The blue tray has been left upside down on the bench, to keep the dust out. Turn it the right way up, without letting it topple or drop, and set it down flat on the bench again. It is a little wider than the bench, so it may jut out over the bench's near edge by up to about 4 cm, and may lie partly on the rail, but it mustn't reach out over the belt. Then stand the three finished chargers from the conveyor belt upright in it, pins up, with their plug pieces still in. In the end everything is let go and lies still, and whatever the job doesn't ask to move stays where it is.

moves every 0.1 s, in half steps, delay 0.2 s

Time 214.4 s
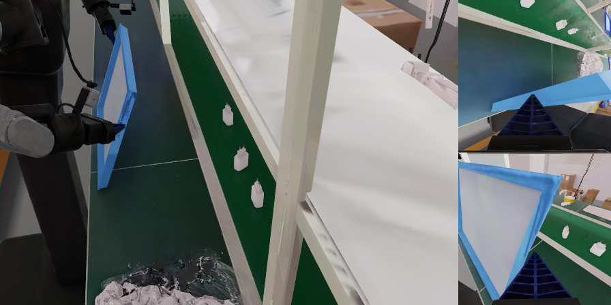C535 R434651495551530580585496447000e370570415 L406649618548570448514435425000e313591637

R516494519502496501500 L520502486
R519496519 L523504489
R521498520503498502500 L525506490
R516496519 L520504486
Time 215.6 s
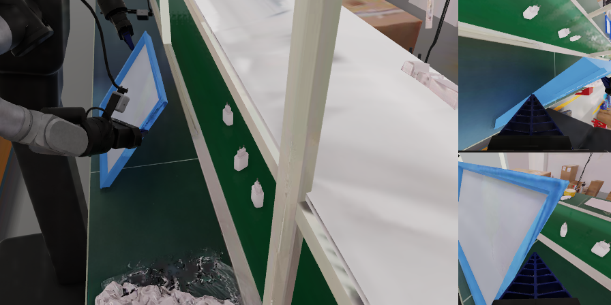C535 R448658498549535580585501447000e381578413 L421655621549570448513435425000e325595646

R516500519503496502500 L520508486
R516502519503496502500 L520510486497502498500
R515502521502498504500 L522510487
R514500520 L518510485495504497500
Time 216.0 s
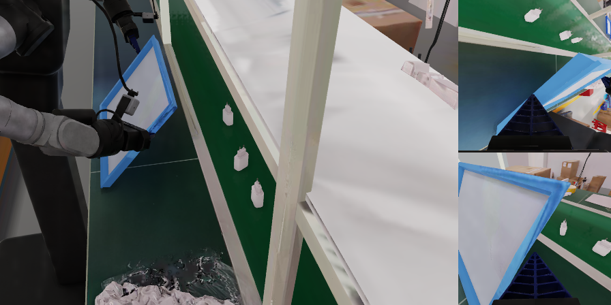C535 R452661499548537580585503447000e386581413 L425658622550569448512435425000e330596648

R514502520503496502500 L518510485497504498500
R515504521 L520512486
R517504522503496502500 L520512486
R514502520 L518510485497504498500
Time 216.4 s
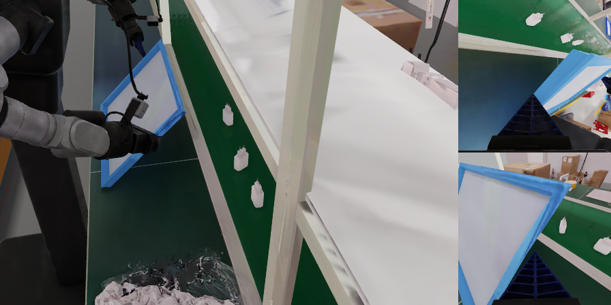C535 R456664500547539579585505447000e390584413 L430661623551569448512435425000e333599650

R513502522503498502500 L518512485495504497500
R513506522 L518514485
R514506523505496503500 L518516485
R513504522505496503500 L518514485497502498500
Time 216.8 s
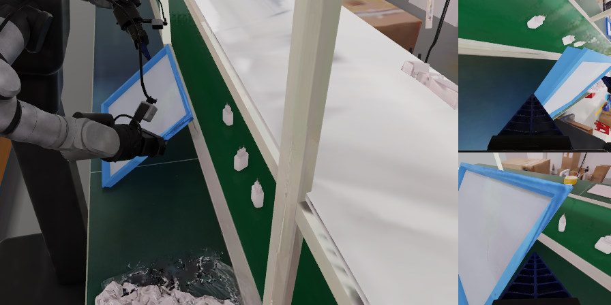C535 R460668500546542579584507447000e395586414 L434665624551568448511435425000e338602650

R511504521 L517514484
R511506523504498500500 L517516484
R511508523505498503500 L518516485
R511506523505498503500 L517514484
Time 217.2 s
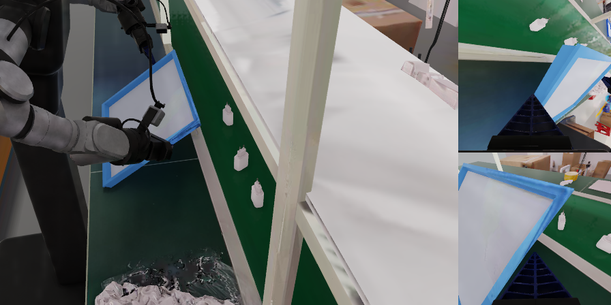C535 R464672501545543578584509447000e399589415 L437669625552568448510435425000e341605650

R510506522504496500500 L514516485497504498500
R509508524504496500500 L514518485
R510510525506498501500 L514520485
R509508524506498501500 L514518485
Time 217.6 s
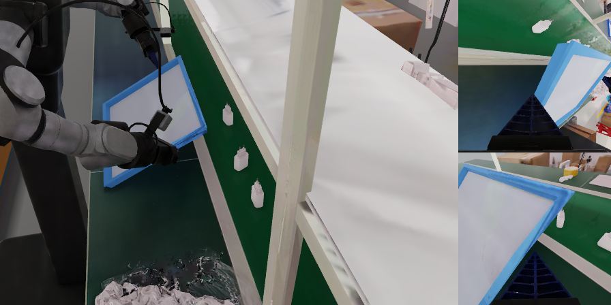C535 R467676502544545578584511447000e403592416 L441673625552568448510435425000e345608650

R507508523506496501500 L512518484
R507510523505496499500 L512520484
R509512524505496499500 L514522485
R507510523507496500500 L512520484
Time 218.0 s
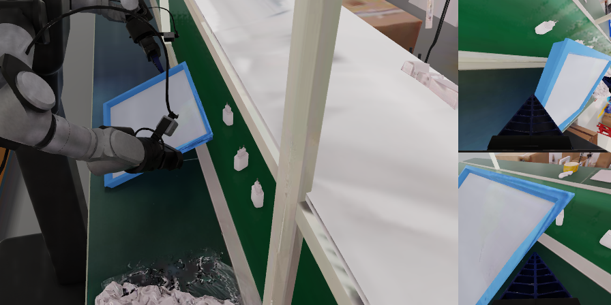C535 R470681502543546578584512446000e406596418 L444678626552568448509435425000e348612649

R504508524507498500500 L508520484
R503510523505498499500 L506522483
R501512522505496499500 L506526483
R498508522505496499500 L502522482
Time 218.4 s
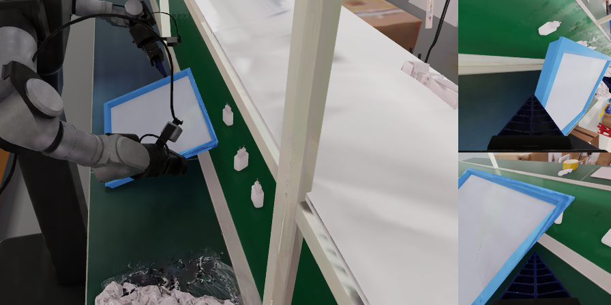C535 R472686503543546578583512446000e408600420 L446683626552568448509435425000e352615648

R494510522505496499500 L497522482
R492514521505496499500 L493526481
R490518520507498500500 L491530480
R490510520507498500500 L494522480
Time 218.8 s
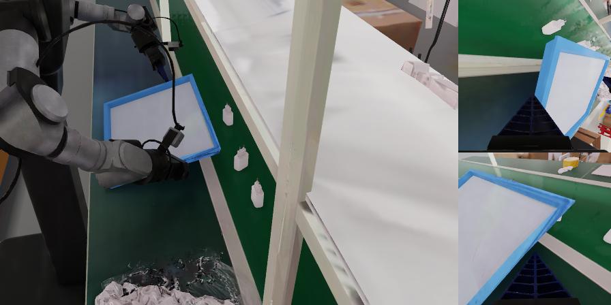C535 R473690503543546578584512447000e408604422 L447688627552567448509435425000e354618646

R486510519504496500500 L491520480
R483512520505496499500 L486522480
R481516519505496499500 L484526481
R484510518504496500500 L486518480
